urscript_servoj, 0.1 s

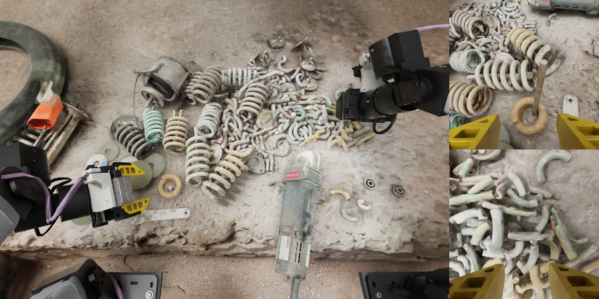R joints 15 97 64 -30 7 15, 387 -228 94, 46 -1 -89, -4 -100 -1, 33. L joints 24 62 29 -56 60 107, 186 237 124, 37 -79 -50, -93 -26 -27, 44. Camera 40 77 582, 45 0 -89, 0 -100 0
servoj([0.2577, 1.6972, 1.1102, -0.5272, 0.1270, 0.2700]) # right
rq_move(166) # right
servoj([0.4230, 1.0853, 0.5102, -0.9705, 1.0477, 1.8612]) # left
rq_move(135) # left

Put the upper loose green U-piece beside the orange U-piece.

servoj([0.2264, 1.8871, 1.3624, -0.6770, 0.1625, 0.4620]) # right
rq_move(164) # right
rq_move(134) # left
